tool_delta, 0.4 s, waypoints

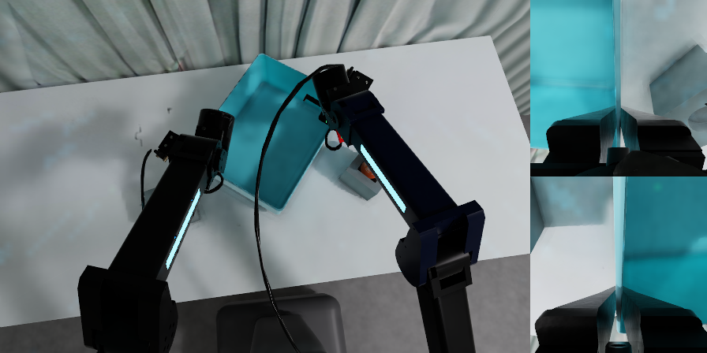R 174 727 349, 19 88 44, -85 -7 52, 3. L -141 723 219, -23 95 23, -52 8 -85, 3. Camera 827, 0 96 26, 100 0 0

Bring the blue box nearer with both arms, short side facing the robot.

R482514499486499480497 L544519476494496476497
